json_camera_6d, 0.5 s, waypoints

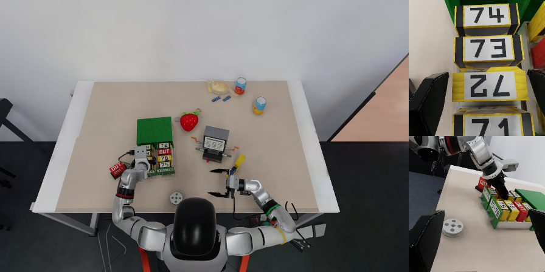R 27 184 973, -99 -9 7, 10 -95 28, 79. L -274 108 1134, -11 -24 96, 99 -8 9, 73. Camera 1107, 2 -51 -86
{"right": {"position": [0.027, 0.184, 0.973], "rotation": [-0.044, -0.285, -0.958, 0.103, -0.955, 0.279], "gripper": 0.079}, "left": {"position": [-0.274, 0.108, 1.134], "rotation": [-0.053, -0.967, -0.250, 0.993, -0.077, 0.090], "gripper": 0.073}}

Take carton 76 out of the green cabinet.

{"right": {"position": [0.027, 0.184, 0.973], "rotation": [-0.043, -0.284, -0.958, 0.102, -0.955, 0.279], "gripper": 0.079}, "left": {"position": [-0.230, 0.089, 1.113], "rotation": [-0.040, -0.960, -0.278, 0.995, -0.065, 0.082], "gripper": 0.073}}
